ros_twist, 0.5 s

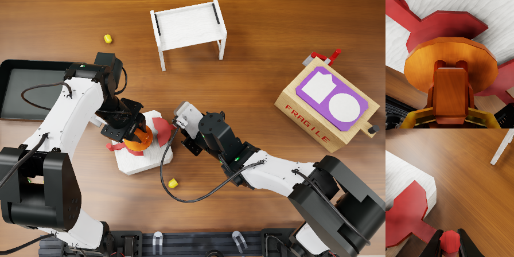R 309 45 82, 60 57 -55, 74 -67 12, 15. L 265 155 107, -19 -35 -92, 88 -47 -1, 25. Camera 29 22 903, 30 0 -95, -1 -100 0

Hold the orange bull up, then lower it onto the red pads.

right_twist: {linear: {x: -0.025, y: 0.055, z: -0.013}, angular: {x: 0.10, y: 0.05, z: 0.04}}
right_gripper: {position: 0.000}
left_twist: {linear: {x: 0.000, y: 0.000, z: 0.000}, angular: {x: 0.00, y: 0.00, z: 0.00}}
left_gripper: {position: 0.012}
